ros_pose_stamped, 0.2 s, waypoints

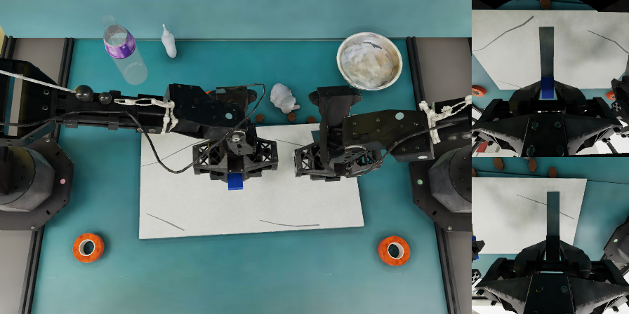R 14 -176 91, 1 -5 -100, 8 -100 5, 25. L 5 12 93, -13 -1 -99, 6 -100 0, 27. Camera -172 3 792, 29 1 -96, 0 -100 -1
right_pose: {position: {x: 0.0136, y: -0.1761, z: 0.0907}, orientation: {x: 0.999, y: 0.042, z: 0.002, w: 0.025}}
right_gripper: {position: 0.0252}
left_pose: {position: {x: 0.0055, y: 0.0123, z: 0.0927}, orientation: {x: 0.998, y: 0.030, z: -0.063, w: 0.001}}
left_gripper: {position: 0.0270}

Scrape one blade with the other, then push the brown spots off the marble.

right_pose: {position: {x: -0.0234, y: -0.1823, z: 0.0897}, orientation: {x: 0.998, y: 0.051, z: 0.002, w: 0.021}}
right_gripper: {position: 0.0000}
left_pose: {position: {x: -0.0289, y: 0.0145, z: 0.0882}, orientation: {x: 0.997, y: 0.027, z: -0.072, w: -0.002}}
left_gripper: {position: 0.0000}
